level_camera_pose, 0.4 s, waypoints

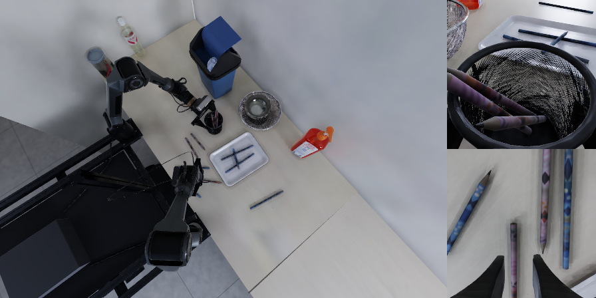R -119 854 89, 1 100 3, 12 -3 99, 25. L -56 844 372, 72 41 -56, -61 0 -79, 86. Camera 911, 0 97 26, 100 0 0
R470713272501600503512497599025 L486711343572541444439500421086

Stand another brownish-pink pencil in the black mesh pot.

R470714271500600500512500599026 L486711343572541444439500421070
